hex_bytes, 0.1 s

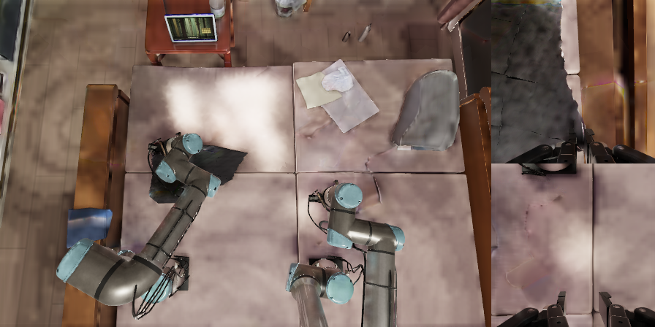R 320 1134 41, 0 100 0, -100 0 0, 40. L -385 1205 253, -68 73 6, -73 -68 5, 12. Camera 1387, 1 99 16, 100 -1 0

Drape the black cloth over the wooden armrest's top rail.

8008008008008008008C280684681B7EA7FB807FFF
